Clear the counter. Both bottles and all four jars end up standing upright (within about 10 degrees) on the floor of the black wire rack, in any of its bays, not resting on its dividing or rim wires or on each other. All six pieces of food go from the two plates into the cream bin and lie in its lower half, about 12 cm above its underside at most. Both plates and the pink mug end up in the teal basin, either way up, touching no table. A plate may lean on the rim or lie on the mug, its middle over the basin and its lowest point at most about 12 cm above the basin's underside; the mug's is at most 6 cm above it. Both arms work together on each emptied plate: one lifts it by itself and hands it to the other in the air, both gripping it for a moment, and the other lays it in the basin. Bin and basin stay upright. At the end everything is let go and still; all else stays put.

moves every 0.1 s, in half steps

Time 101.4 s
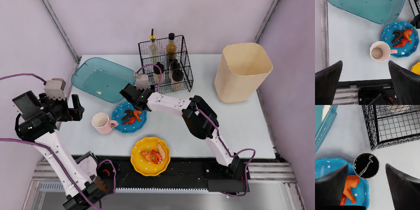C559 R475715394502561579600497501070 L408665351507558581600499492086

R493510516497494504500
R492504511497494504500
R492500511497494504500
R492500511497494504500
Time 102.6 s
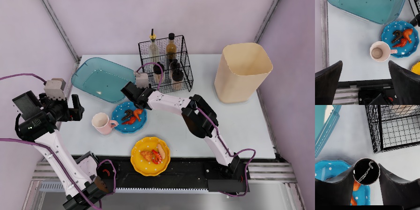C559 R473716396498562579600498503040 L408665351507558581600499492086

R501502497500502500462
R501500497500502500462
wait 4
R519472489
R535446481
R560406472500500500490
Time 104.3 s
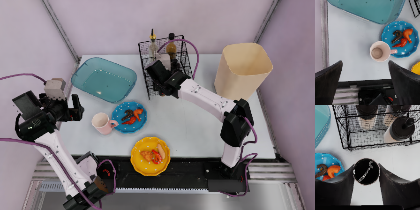C559 R498682394490561578599500513040 L408665351507558581600499492086

R506460511500476496490
R493482504498482496490
R493494499498488496490
R495494498499492498490
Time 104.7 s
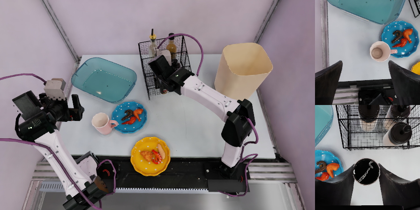C559 R499680394486563577598498519040 L408665351507558581600499492086

R496488502503492501490
R496482502504494503490
R496482502504494503490
R497480504505498504490
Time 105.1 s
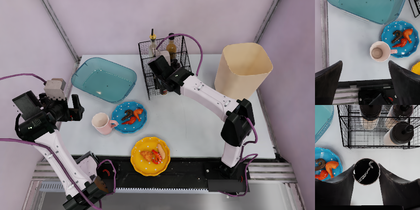C559 R498681394485564575598497522040 L408665351507558581600499492086

R500482504505498504490
R500484504505500504490
R502486504
R499486503505502504490
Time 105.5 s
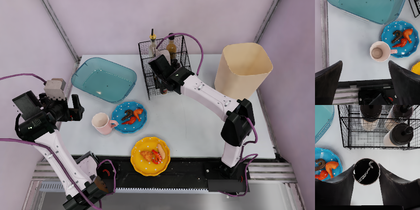C559 R498680395484563576597497522040 L408665351507558581600499492086

R498486501
R500488500
R502490499
R502492499
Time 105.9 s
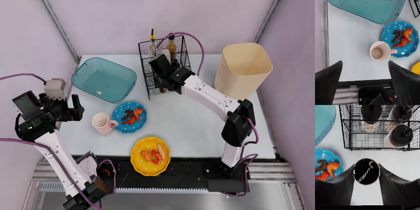C559 R498678395483562577597499522040 L408665351507558581600499492086

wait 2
R500506500
R500506500
R500506500
R500506500
R500506500
R500506500
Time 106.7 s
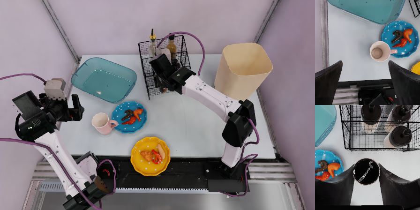C559 R498678395483562577598499522040 L408665351507558581600499492086

R500506500
R500506500
R500506500
R495508521
R490510544
R484512566
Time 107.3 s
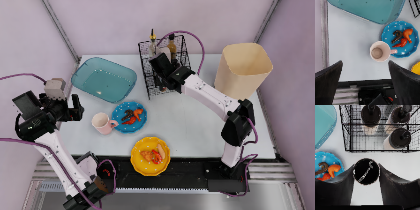C559 R498677398484560578598499521040 L408665351507558581600499492086

R483520580
R483526580495496496490
R478526576494492497490
R477522570494490497490
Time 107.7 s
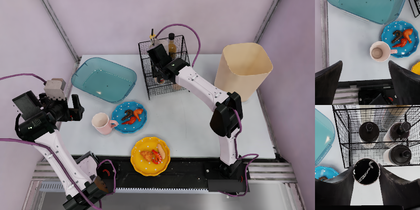C559 R495678411486559579598500517040 L408665351507558581600499492086

R481524561494490497490
R490528535492490493490
R496528514492490493490
R497550499492490493490
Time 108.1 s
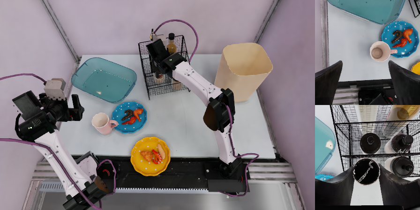C559 R493679418485559579598501518040 L408665351507558581600499492086

R498570496492490493490
R498594496493490495490
R498594496494490497490
R494552501501492502490
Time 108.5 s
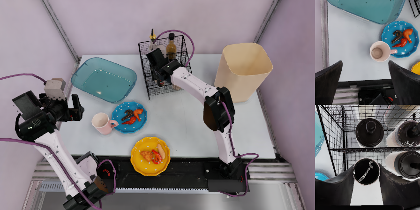C559 R494693416488564575598497519040 L408665351507558581600499492086

R492528507506492506490
R490516510508492507490
R494526506505492504490
R496518502504492503490
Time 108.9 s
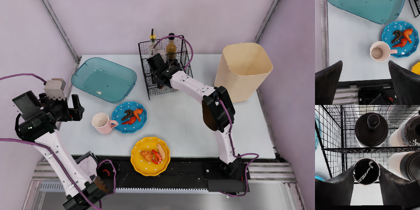C559 R494700416487564576598498519040 L408665351507558581600499492086

R496512502504492503490
R496512502502492504490
R497514499502492504490
R499516498501494502490
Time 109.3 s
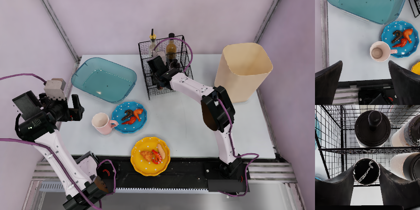C559 R494703417486563577598498519040 L408665351507558581600499492086

R499516498501494502490
R499514498501494502490
R497514499501494502490
R499512498500494500490
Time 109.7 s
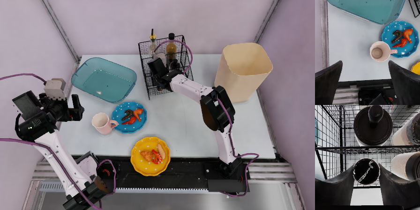C559 R494705417486562577598499519040 L408665351507558581600499492086

R499506498500494500490
R499506498500494500490
R501506497498494501490
R501508497497494499490
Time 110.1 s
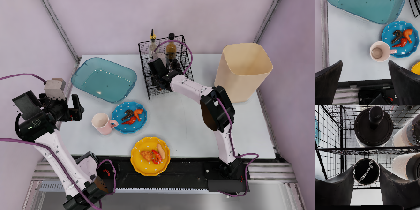C559 R493705417485561578598499519040 L408665351507558581600499492086

R502508495497494499490
R503506496497494499490
R503504496
R503504496
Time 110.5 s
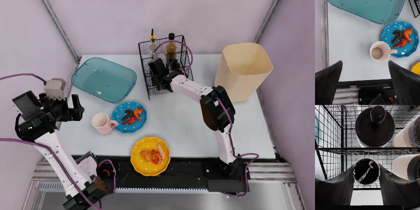C559 R493705417484561577598500521040 L408665351507558581600499492086

R503504494
R503504494
R503504494
R503502496
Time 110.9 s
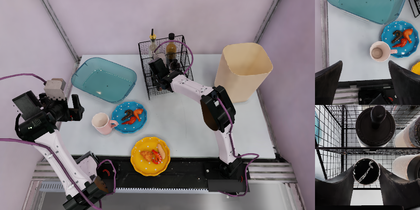C559 R493705417483561577598500522040 L408665351507558581600499492086

R503504496
R503502496
R503504496
R503502496
R503502496499500498532
R503502496499500498532
R503502496499500498530
hold
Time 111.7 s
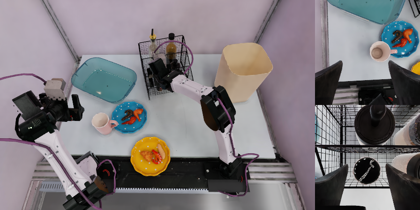C559 R494706416484563576598499522070 L408665351507558581600499492086

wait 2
R499496503
R499466494
R501434486
R503392473
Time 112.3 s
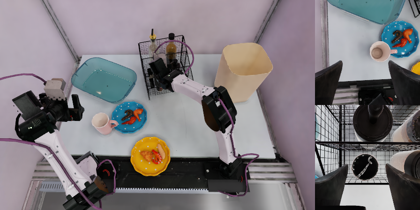C559 R495704415484564575598498522070 L408665351507558581600499492086

R503356469
R487376457501498502490
R474420437495496496490
R457488423485494490493
